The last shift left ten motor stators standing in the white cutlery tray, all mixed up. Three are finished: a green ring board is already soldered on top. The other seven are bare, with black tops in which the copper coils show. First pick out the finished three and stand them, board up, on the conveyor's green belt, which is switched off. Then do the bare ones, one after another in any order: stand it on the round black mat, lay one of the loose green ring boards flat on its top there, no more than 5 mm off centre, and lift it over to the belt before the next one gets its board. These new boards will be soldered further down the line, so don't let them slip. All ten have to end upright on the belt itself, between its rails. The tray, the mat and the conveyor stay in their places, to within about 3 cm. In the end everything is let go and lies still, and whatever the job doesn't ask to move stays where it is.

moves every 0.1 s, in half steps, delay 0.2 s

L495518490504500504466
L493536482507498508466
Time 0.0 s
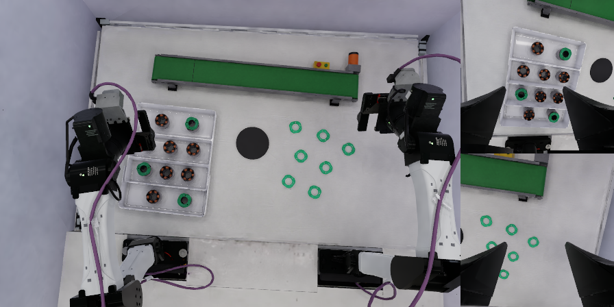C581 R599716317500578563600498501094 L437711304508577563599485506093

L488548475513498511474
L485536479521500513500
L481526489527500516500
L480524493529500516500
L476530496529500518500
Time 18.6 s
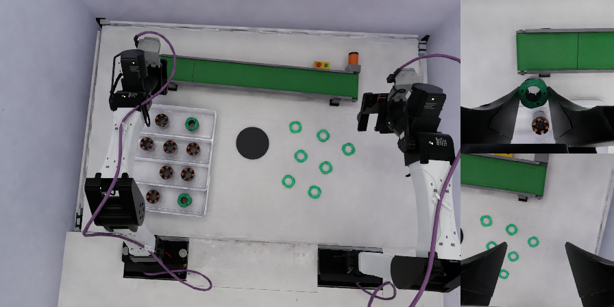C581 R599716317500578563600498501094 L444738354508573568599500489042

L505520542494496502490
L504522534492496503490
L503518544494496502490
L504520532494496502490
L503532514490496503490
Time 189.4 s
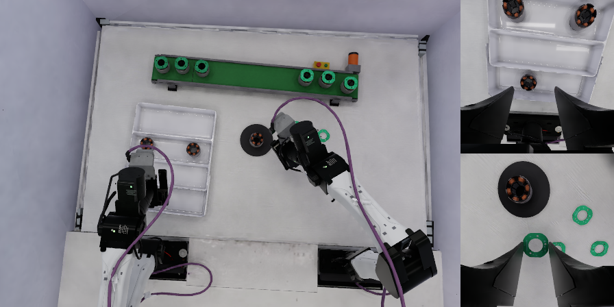C581 R538747296464583543578502563039 L443733269499585553600501500066

R440458538519498513490 L482544473490506499500
R450460539519500513490 L493534484494506498500
R459460541519502513490 L499530492498508496500
R461460541519502513490 L502528496498506496500
R461460541519500513490 L502526496498506496500
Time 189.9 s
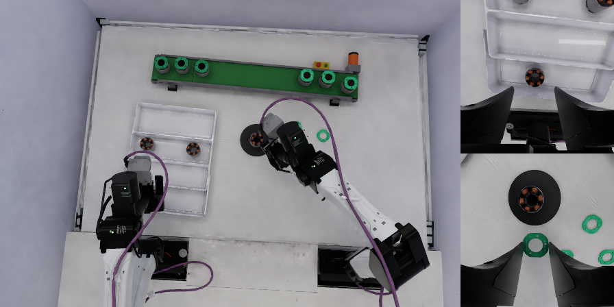C581 R533748295463583542577502564039 L440741264499588548600502499066

R461460541521500513490 L502524496498504496500
R461460541521500513490 L502524496498504496500
R463458541521500513490 L502524494
R466456538519500513490 L502518494496504496500
R471454540519502513490 L504512496498504496500
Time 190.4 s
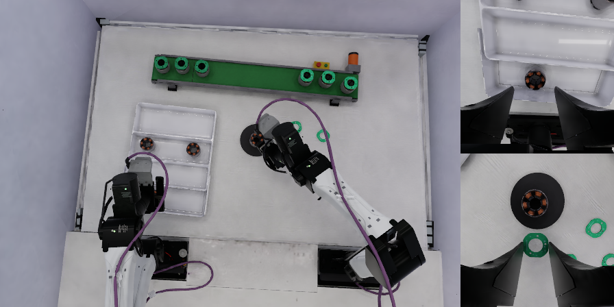C581 R530750296463583542576501565039 L440745264500588548600501498066

R473452540519502513490 L504508496498504496500
R473452540519502513490 L504506496498504496500
R473452540519502513490 L503508492496504496500
R476456536517500513490 L503510492496504496500
R483470523513500509490 L505508492496504498500
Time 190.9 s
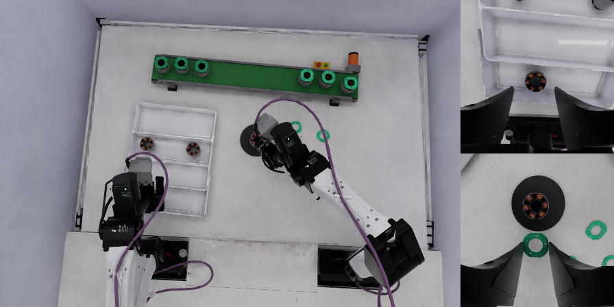C581 R529749297462582544577501564039 L439745265500587549600501498066

R493484510506500506490 L506506494
R498492502 L504502496
R502494498 L502502496
R502496498 L502502496
R502496496 L502502496
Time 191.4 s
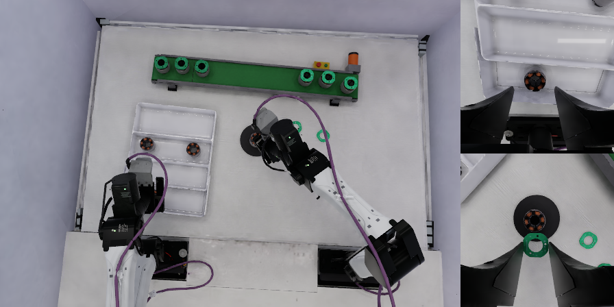C581 R526745301459577549577500564039 L440746264501588548600500497066

R502496496 L502502496
R504496496
R504496498
R504498498
R504498498
R504498498
R504500498
R504504498
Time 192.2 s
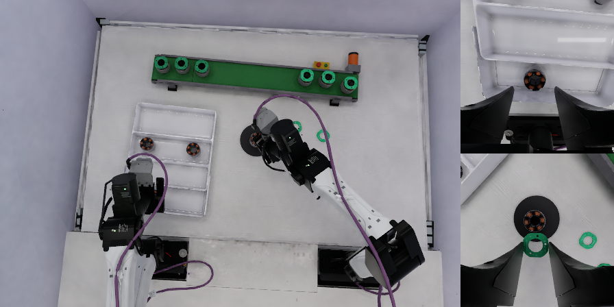C581 R526744301459576550577500564039 L440746264501588547600500497066

R504506496
R504506496
R504506498
R487510513 L500512502
R472512526 L500524502
R470512528 L500522502
R462522533 L501522510
R466532524 L499516518508498499500
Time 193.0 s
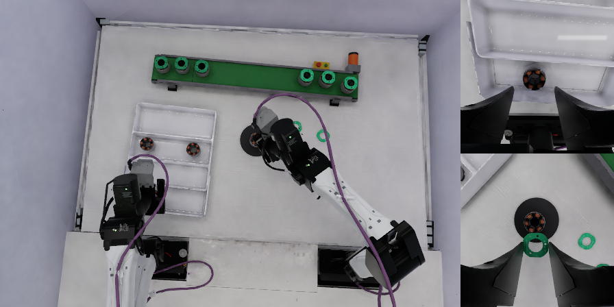C581 R525743303458576550577500564039 L440749262502589545600500496066

R467532520 L499516518508498499500
R473534518 L499516518508498499500
R481530513 L499514520510498499500
R483530511 L499514518508498499500
R483526513 L499510518508498499500
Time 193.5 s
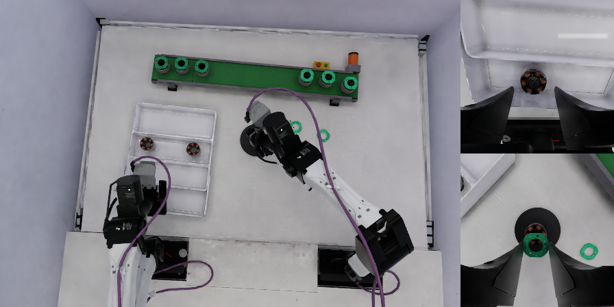C581 R521746306458577549577501564039 L440754262502589545600500496066

R483526513 L499508518508498499500
R485528511 L499510518508498499500
R485528509 L499514516506498500500
R486528507 L499512516506498500500
R488528505 L499504516506498500500
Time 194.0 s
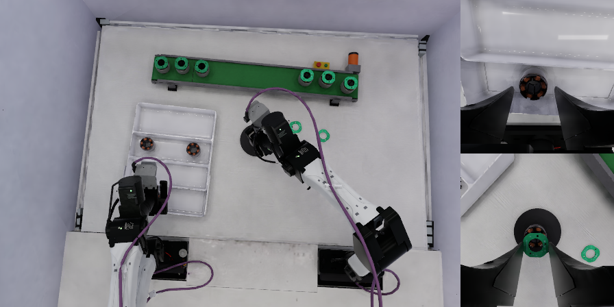C581 R521747307458576549577501564039 L440757262501589545600500496066

R488530505 L499498516506498500500
R490530503 L499496516506498500500
R490530503 L499496514506498500500
R492528501 L499496514506498500500
R494514500 L501496512
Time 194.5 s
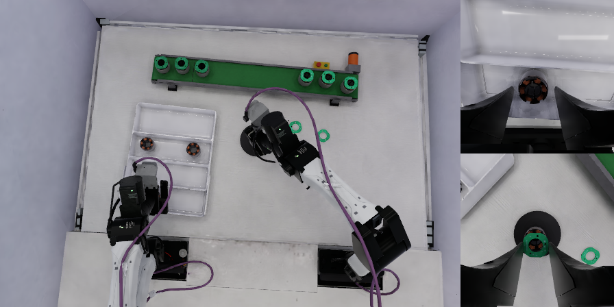C581 R520749307458576549577501564039 L440758262501589546600500496066

R496500502 L501498508
R498494504
R500494504
R500494502
R500496502
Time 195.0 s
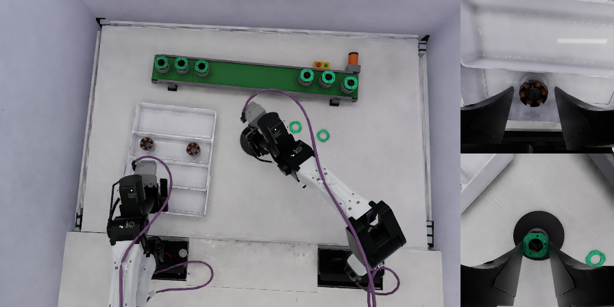C581 R519751307459577549577500564039 L440758264501588548600500497066

R500496502
R500496502
R500496500
R500496500
R500496500
R500496500500500500518
R500498502500500500518
R500496500500500500518
hold
R500514502506500504500
R500534504511500509500
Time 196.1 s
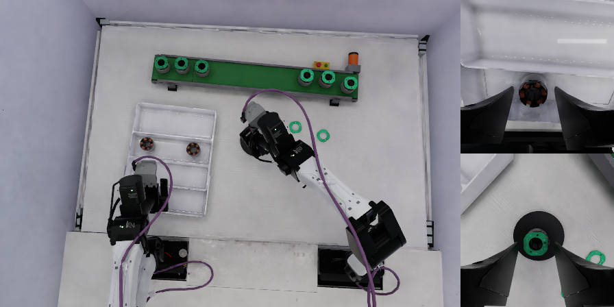C581 R519751307459577549577500564056 L440758264501588548600500497066

R500546504515500513500
R504554498513500511500
R500532504511500509500
R497514510509500509500
R499510508506500506500
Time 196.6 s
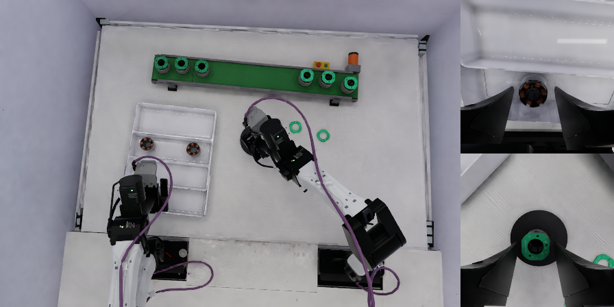C581 R519757307456573552577500564056 L440758264501588548600500497066

R504516500
R508522493
R511526491
R511524491496500498460 L500500498500500500490
R506518496496500498460 L500500498500500500490
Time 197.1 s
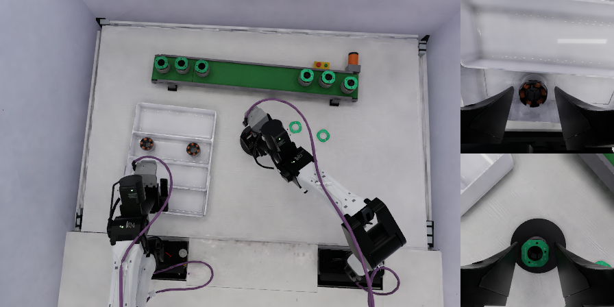C581 R518756309453569556577500564056 L440758264501588548600500497066

R500510498498500500460 L500500498500500500460
R500508496498500500460 L500500498498500500460
R500488496498500500460 L500500500498500500460
R502468496496500498460 L500500500500500500460
R502442496 L500476500500500500460
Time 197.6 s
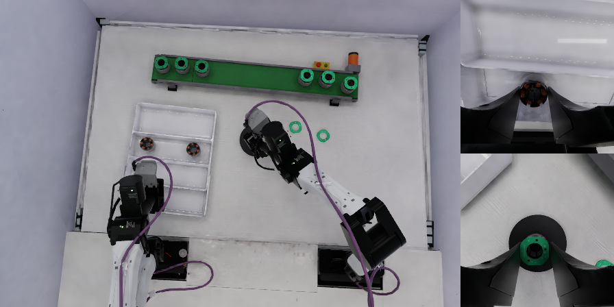C581 R518757308454569556577500564043 L440758264501588548600500497043

R502416496 L500452500500500500460
R500392498 L500424498
R496366502 L498400504
R492348507509500507490 L499390512506500500490
R489342511513500511490 L499394510506500500490
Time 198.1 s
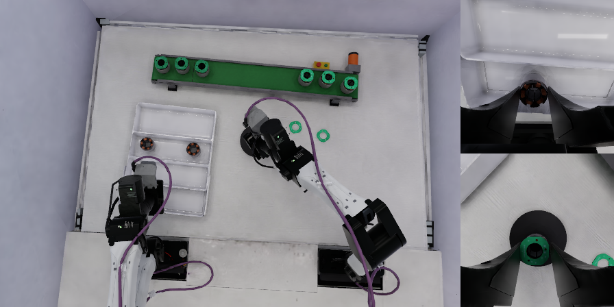C581 R520756306457574551577500564043 L440754262501590544600500497043

R492370507511500509490 L500428504
R494402504509500507490 L500454502
R496428500509498507490 L500476502
R496436502509500507490 L498478506
R494434506511500509490 L499476514508500499490
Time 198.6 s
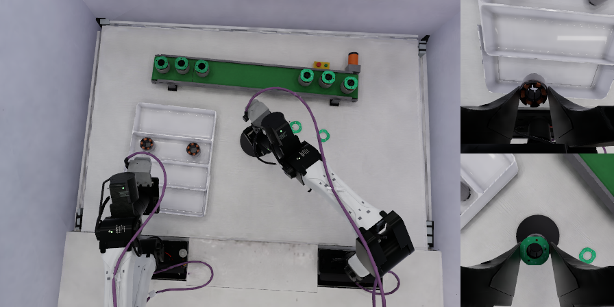C581 R519743307457574552577500564043 L440742262501589545600500497043

R492432507511500509490 L499474518510500501490
R492434507511500509490 L499476518510500501490
R491442509510498507490 L499480514508500499490
R493464509506498506490 L499490508
R496492504 L498496506
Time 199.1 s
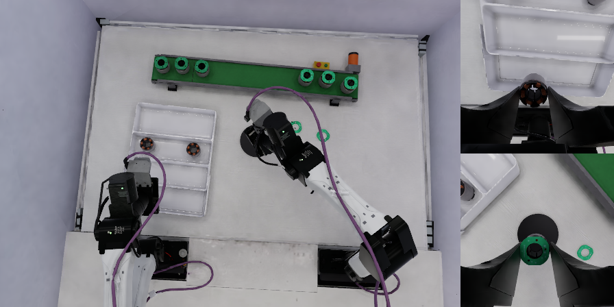C581 R519736307455571554577500564043 L440739263501589546600500497043

R500514498 L502498504
R504520498
R502518500
R502518500
R502516500
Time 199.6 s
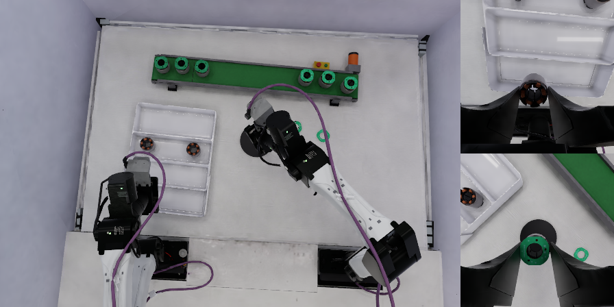C581 R518733308453569555576501565043 L440739263501588547600500497043

R502516500
R502516500
R502516500
R502514500
R502510500
R502504500
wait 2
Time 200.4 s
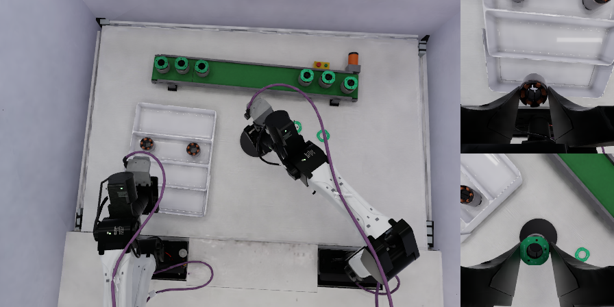C581 R518735308454570554576501564043 L440739264502588547600500497043

R515498519502512500490
R530494536502524502490
R548492559502538504490
R559490576504548506490
R562486588506554506490
R558476592509556507490
R554470597513558509490
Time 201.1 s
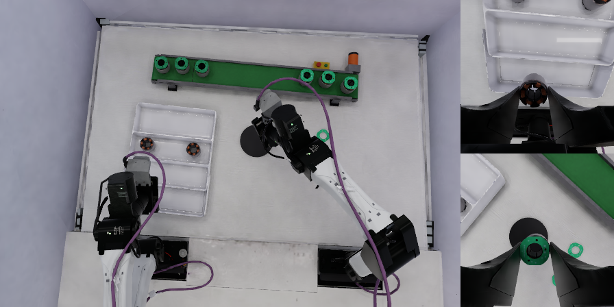C581 R526737314462572558584501554043 L440739264502588547600500497043

R556468595513558509490
R558470592512558507490
R562472592512560507490
R562472592512560505490
R562476590510558505490
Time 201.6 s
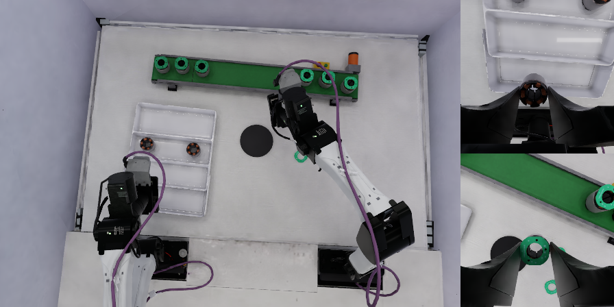C581 R537736331481569570597502524043 L440739264502588547600500497043

R554478591508554503490
R544482591508550503490
R522486591506538502490
R505490584504528500490
R500490558502520498490
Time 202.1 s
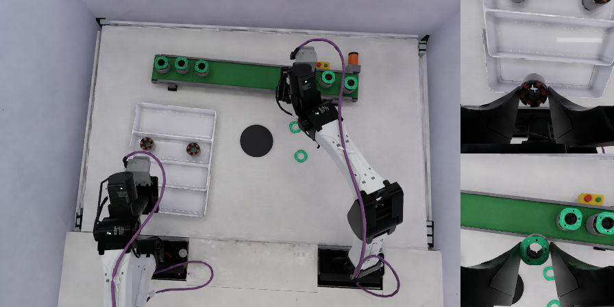C581 R544735349499565576600505497043 L440739264502588547600500497043

R500506538498516496490
R503516522494512494490
R503518522494512494490
R505512516496510496490
R508512505498510496490
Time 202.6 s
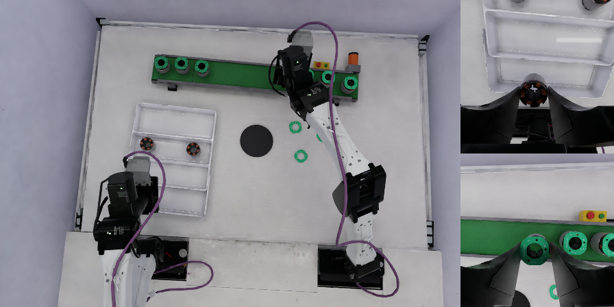C581 R542738359502566575600504493043 L440739264502588547600500497043

R512506499498510496490
R510500501500510498490
R510506501500510496490
R510504503500510496490
R508504503502510496490
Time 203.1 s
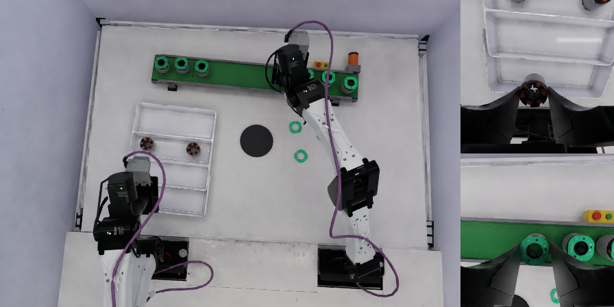C581 R542743359504569572600502493043 L440739264502588547600500497043

R508502505502510498490
R508498505502510498490
R508494505504510498490
R508492505504510498490
R508486505504510498490
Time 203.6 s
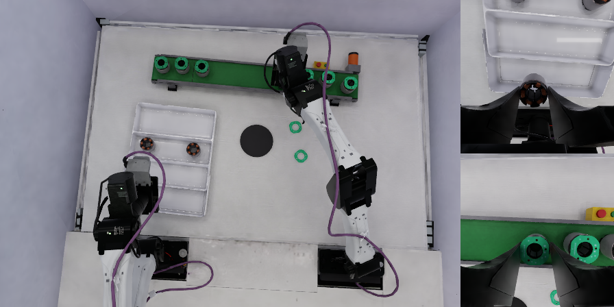C581 R542746359504571570600501493043 L440739264502588547600500497043

R508486505504510498490
R508486505504510498490
R508486505506510498490
R506488506504508498490
R504490504504506500490
R502490504
